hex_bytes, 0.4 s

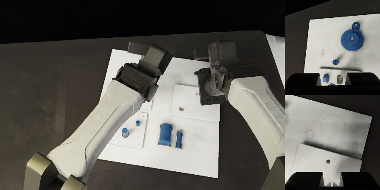R 197 686 296, -4 93 37, 99 0 12, 3. L -27 669 311, -15 84 53, 97 23 -9, 9. Camera 735, 1 91 42, 100 -1 0

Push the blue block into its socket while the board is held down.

8108107FA7F58197FFF227CA8228707FA8157F8FFF
